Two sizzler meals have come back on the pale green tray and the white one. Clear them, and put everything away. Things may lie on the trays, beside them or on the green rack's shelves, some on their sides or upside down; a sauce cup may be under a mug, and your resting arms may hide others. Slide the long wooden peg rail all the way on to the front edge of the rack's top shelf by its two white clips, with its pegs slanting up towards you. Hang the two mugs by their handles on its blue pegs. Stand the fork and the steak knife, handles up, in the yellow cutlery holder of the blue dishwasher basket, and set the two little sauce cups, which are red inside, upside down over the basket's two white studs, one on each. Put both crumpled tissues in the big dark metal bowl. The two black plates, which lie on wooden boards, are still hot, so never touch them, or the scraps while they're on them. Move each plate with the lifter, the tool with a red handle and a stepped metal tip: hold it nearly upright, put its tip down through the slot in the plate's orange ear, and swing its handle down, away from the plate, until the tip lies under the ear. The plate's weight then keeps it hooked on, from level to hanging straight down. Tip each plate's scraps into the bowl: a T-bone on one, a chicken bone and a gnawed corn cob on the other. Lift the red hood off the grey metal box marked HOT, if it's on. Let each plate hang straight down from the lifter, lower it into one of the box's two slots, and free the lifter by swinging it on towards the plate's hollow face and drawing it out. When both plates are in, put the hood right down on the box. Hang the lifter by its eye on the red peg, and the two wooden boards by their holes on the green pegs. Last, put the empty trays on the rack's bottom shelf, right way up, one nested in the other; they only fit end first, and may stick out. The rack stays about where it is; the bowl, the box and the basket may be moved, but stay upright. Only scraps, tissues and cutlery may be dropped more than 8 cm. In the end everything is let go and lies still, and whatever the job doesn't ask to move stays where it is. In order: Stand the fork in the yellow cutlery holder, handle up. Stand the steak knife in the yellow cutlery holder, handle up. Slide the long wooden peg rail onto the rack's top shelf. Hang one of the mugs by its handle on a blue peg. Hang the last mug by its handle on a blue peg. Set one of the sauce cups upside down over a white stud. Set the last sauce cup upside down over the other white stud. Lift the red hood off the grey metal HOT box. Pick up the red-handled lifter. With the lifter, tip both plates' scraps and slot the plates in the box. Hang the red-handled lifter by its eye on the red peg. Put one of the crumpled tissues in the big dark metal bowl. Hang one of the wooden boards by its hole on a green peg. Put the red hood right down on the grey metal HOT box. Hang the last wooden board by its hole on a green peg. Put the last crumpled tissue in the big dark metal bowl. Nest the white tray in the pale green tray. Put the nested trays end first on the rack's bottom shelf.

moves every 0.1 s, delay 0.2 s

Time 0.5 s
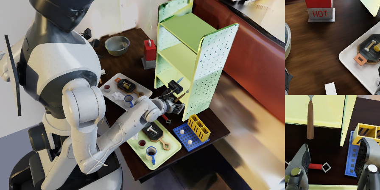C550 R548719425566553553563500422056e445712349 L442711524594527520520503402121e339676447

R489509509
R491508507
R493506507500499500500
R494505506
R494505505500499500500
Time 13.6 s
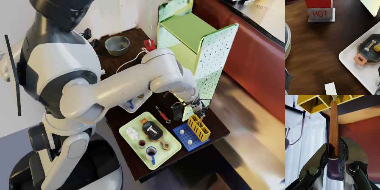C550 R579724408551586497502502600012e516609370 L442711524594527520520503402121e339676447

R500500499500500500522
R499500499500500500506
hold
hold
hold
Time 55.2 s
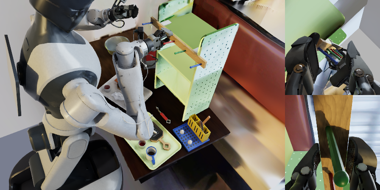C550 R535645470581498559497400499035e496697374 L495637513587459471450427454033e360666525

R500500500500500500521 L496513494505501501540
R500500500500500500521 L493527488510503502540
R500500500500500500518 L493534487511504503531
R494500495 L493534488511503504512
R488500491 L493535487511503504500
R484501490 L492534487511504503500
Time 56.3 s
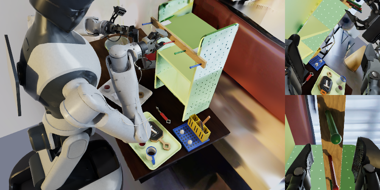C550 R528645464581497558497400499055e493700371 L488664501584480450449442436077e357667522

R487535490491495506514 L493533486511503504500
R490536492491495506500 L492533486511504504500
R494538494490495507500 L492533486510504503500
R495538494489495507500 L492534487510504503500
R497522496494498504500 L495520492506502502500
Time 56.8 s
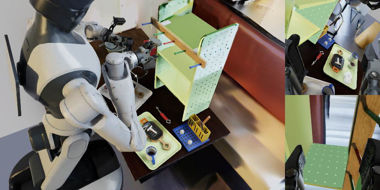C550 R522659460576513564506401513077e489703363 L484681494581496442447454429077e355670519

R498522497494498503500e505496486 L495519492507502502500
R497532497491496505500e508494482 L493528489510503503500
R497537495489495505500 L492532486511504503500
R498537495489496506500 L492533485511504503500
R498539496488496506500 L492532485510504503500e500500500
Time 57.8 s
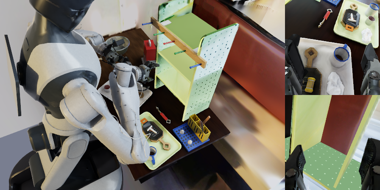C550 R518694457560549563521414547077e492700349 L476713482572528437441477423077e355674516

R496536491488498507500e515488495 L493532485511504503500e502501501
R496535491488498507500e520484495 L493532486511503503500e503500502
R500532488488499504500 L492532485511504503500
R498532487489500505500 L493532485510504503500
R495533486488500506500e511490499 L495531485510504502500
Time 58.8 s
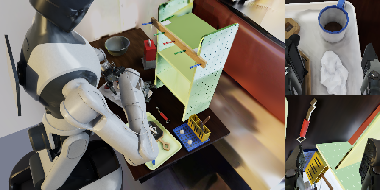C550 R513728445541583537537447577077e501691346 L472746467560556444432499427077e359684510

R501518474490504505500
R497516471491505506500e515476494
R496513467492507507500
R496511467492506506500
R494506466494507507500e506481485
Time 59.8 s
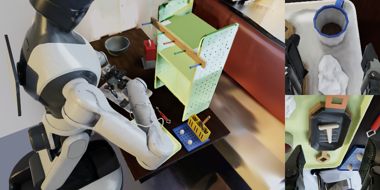C550 R506741415520598506564482575077e512672335 L473748465560558444432500427077e361687508

R497498462498509507500
R499499474499506505500
R499499473499506505500
R497498468500507507500e486478470
R498497462500509508500e480475465
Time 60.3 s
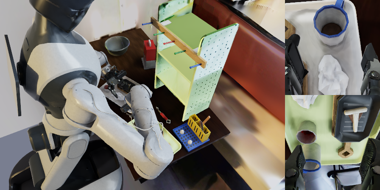C550 R504741402510599502574491567077e509663324 L474748465560558444432500427077e361687508

R501498473499506505500
R504497474502506505500
R504496470505507508500
R508495460504509508500
R507497474502507504500
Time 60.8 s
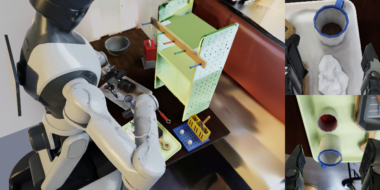C550 R503740388497600505581499559077e501654311 L474748465560558444432500427077e361687508

R511496479505506503500
R512495481509504504500
R517495475507506503500
R513496481505505502500
R510502488504503501500
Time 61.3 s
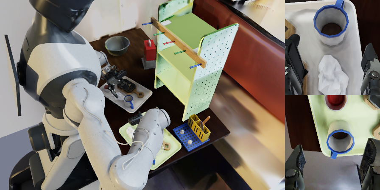C550 R507738376488598517586501551077e488645300 L474748465560558444432500427077e361687508

R507506493505502502500
R504508493504502502500
R503508493502502502500
R501507495502502502500
R502506496503501501500
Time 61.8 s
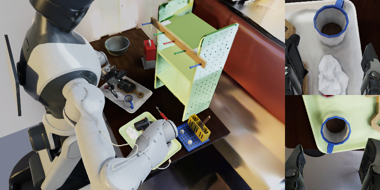C550 R512739372487596526588499547077e483642297 L474748465560558444432500427077e361687508

R501506496503501501500
R502506495502501502500
R500505496
R499503498
R498501500
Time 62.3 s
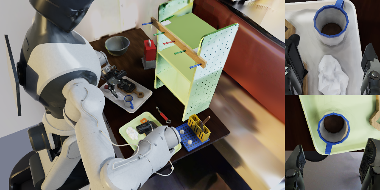C550 R514742370486594531589498546077e482642297 L474748465560558444432500427077e361687508

hold
R498501500
R498501500
R498500500
R498500500
R498501500
hold
hold
R498501499
R498501499
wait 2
L510507493500504500500
L520515486500508499500
L525516484500509499500
L519513487500505500500
L514510489
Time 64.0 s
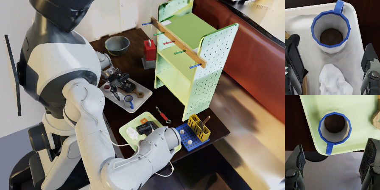C550 R514742370485594531589499546077e483642297 L478753461556557440427500432077e367691507

L507508491e510502502
L505505494e507499506
L501503498500500500460
L500501500500500500460
L499500501500500500460
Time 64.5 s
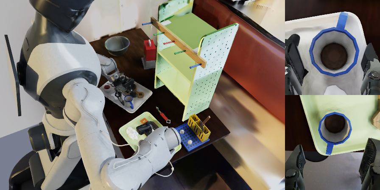C550 R513742370485594531589499546077e483642297 L484757457554557439425500434070e375695506

L499500501500500500460
L499500501500500500460
L499500501500500500460
L499496501
L499492500
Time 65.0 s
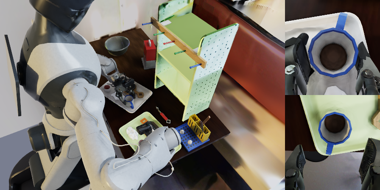C550 R513742370485594531589499546077e483642297 L484757457554557439425500434058e375695506

L501482500
L501476500
L501483501
L500494501
hold
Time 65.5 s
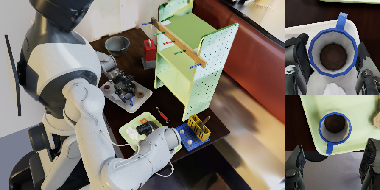C550 R513742370485594531589499546077e483642297 L483750457554557438425500434058e373694508

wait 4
L502478503497499497490
L503455505493498495490
L504449509489496491490
L504456511487495490490
L503463512486495491490
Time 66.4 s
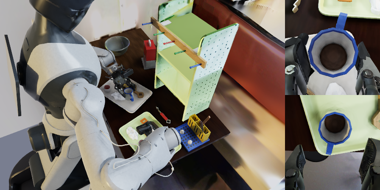C550 R513742370485594531589499546077e483642297 L484737458559549436427499432058e370691510

L503463511486496490490
L503464511486496490490
L503464512486495490490
L503464512486495490490e493495501
L503464511486495490490e495496501
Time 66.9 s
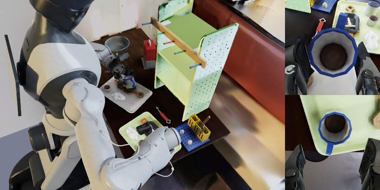C550 R513742370485594531589499546077e483642297 L487716463571519432432494427058e364687510

L503465512486495490490
L503464512486495490490
L504463511485495490490
L504462510485495490490
L504462510485496489490
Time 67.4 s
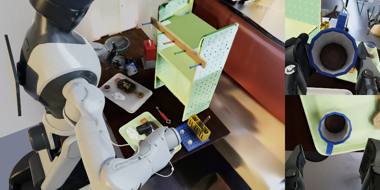C550 R513742370485594531589499546077e483642297 L489696470578487439437486423058e362687508

L503462511485496489490e504507494
L504463512485495489490e505507494
L504463510486495490490
L504462509486495490490
L503460510485495489490
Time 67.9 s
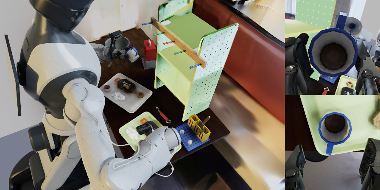C550 R513742370485594531589499546077e483642297 L491677476577458453441477423058e363691504

L504460511485496488490
L505461511485496488490
L514466516486496490490
L523470521487496491490
L516483513493498495490
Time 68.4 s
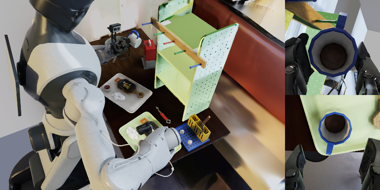C550 R513742370485594531589499546077e483642297 L493657482570434474442468425058e369698497

L505494502
hold
hold
L504501501500500499490
L508501503
L511501505
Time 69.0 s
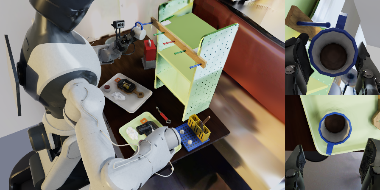C550 R513742370485594531589499546077e483642297 L499651487566427482442465426058e377701495

L512501506
L512502507
L511501506
L508500504
L506500503
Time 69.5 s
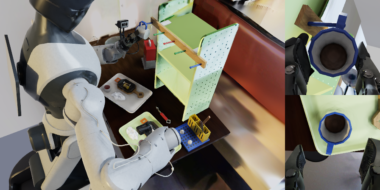C550 R513742370485594531589499546077e483642297 L504652490566427482442465426058e382702496

L506501503
L506501503
L506500503
L504500501
L502502500
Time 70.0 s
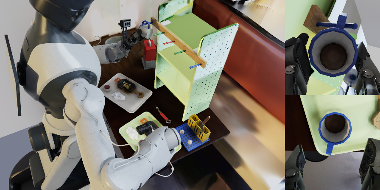C550 R513742370485594531589499546077e483642297 L507653492566427482442465426058e386703497

L502505500
L502505501
L501502500
hold
hold
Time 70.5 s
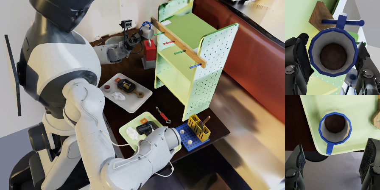C550 R513742370485594531589499546077e483642297 L508654493566427482442465426058e387703497

hold
R498514504 L500500499500500500520
R497528508 L500500500500500500520
R494531508 L500500500500500500517
R494525507 L494507501
R495520506 L487514503
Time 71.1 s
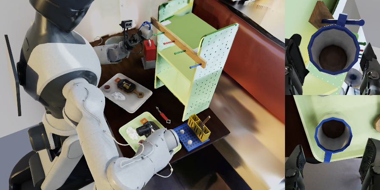C550 R513749372486594531589498546077e486644299 L509654493566427482442465426075e387703497

R497513505 L484520505
R498508503 L486519506
R499504502 L491513504
R499502501500500500460 L497506503e496496508
R500501500500500500460 L499502501e498496508
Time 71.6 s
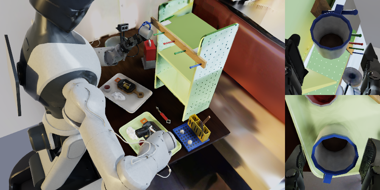C550 R512756374485594531589499546077e490648301 L503661494566427482442465427076e382702496

R500501500500500500460
R500501500500500500460
R500501500500500500460
R500501500500500500460
R500496500
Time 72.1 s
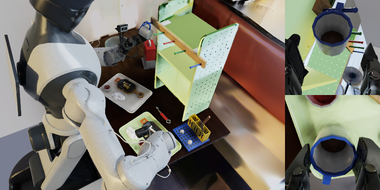C550 R511756374485594531589499546058e490648302 L502662494566427482442465427076e381701498

R500492500
R501489501
R503488502
R503490502 Le500496509
R503491501 Le500495510
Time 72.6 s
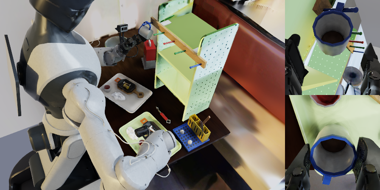C550 R511754374484594530589500546058e489647301 L502662494566427482442465426076e381701498

R502491501
R502491501
R502492502
R503494501
R503496501
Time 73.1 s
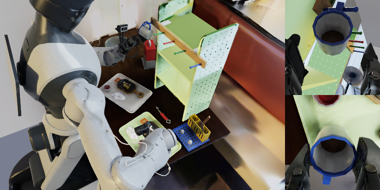C550 R511750374484594530589500546058e487645300 L502662494566427482442465426076e381700501

R502498501 Le501498505
R502498502 Le501498505
R502498502
R502498502
R502498502
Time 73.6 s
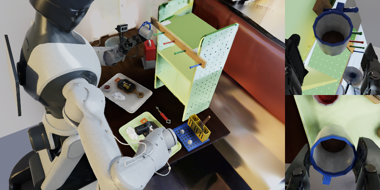C550 R511750374485594530589500546058e487645300 L502662494566427482442465426076e381699502

R502498501
hold
hold
hold
hold
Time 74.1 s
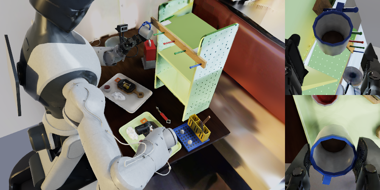C550 R511749374485594530589499546058e487645300 L502662494566427482442465426076e381699502

hold
hold
hold
hold
hold
